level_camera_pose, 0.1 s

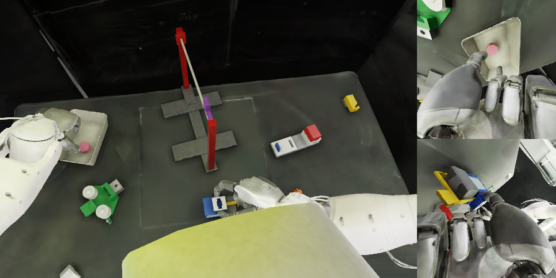R 31 715 142, -69 72 -11, 16 0 -99, 32, tips -51 -75 199, -47 -116 199, -27 -77 97, -7 -79 92, 11 -86 82. L -389 721 332, -20 98 -1, -25 -4 97, 41, tips -51 68 197, -51 118 197, -27 78 98, -5 80 94, 13 86 84. Camera 800, 0 91 42, 100 0 0
R508679286431572489516500401032t500500500i500500500m500500500r500500500l500500500 L403680333480598499475496597041t500500500i500500500m500500500r500500500l500500500

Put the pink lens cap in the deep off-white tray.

R508679285431572489516500401000 L403680333480598499475496597043
